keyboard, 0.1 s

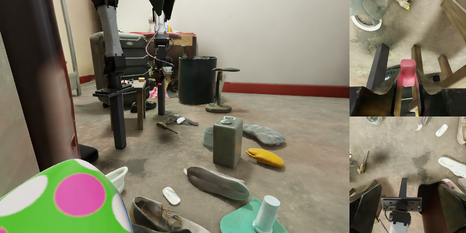R -36 -119 758, 45 88 -14, -31 1 -95, 87. L -97 203 1186, 0 100 -6, -85 -3 -52, 18. Camera 490, 0 34 94, 100 0 0

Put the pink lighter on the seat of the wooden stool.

L> a14 r8 w5 e3 x18
